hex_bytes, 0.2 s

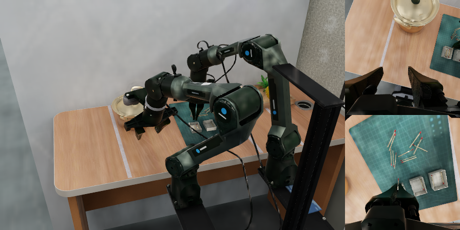R 87 695 1070, -4 100 1, 99 4 -14, 1. L -75 622 869, -20 92 33, 85 0 52, 60. Camera 734, 0 54 84, 100 0 0

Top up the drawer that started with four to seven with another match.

76D7E88008007FC672FFF800800800800800800659
